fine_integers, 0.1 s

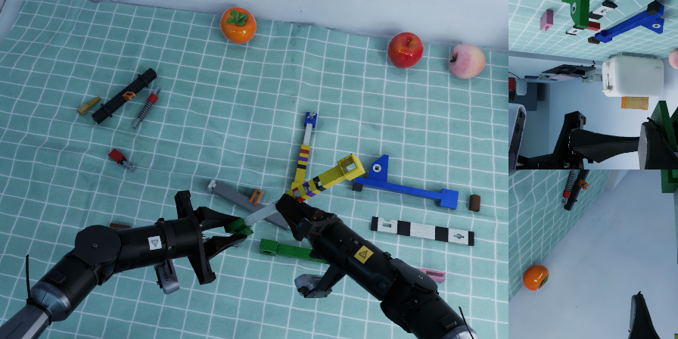R 292 -6 248, 58 77 -25, -24 46 85, 35. L 253 74 212, 41 -79 -46, 89 46 0, 23. Camera -5 3 1022, 41 6 -91, 15 -99 0
29169,-643,24782,1655,20649,13460,3481,25280,7447,21167,11008,18058,-6682,2335

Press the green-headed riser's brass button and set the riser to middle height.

29477,-1013,25635,1741,20420,13575,3476,25300,7485,21149,11012,18063,-6664,0
